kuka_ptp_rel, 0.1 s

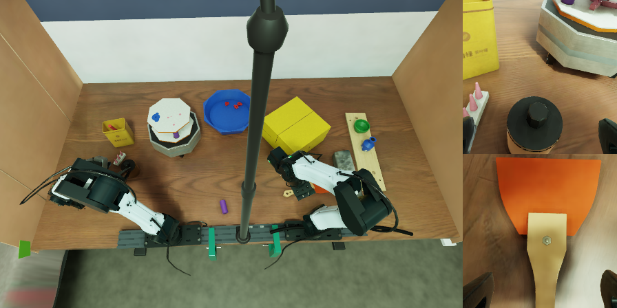R joints 32 76 34 -56 26 106, 167 -239 50, 14 -41 -90, -96 -29 -2, 73. L joints 68 110 62 -56 67 98, 242 461 107, 82 -40 -41, -38 -92 12, 87. Camera -189 46 992, 47 -1 -88, -4 -100 0

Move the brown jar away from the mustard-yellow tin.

R: GRIP(73.6)
L: PTP_REL {A1 -0.09, A2 0.15, A3 -0.70, A4 1.58, A5 0.08, A6 0.87}
L: GRIP(88.3)
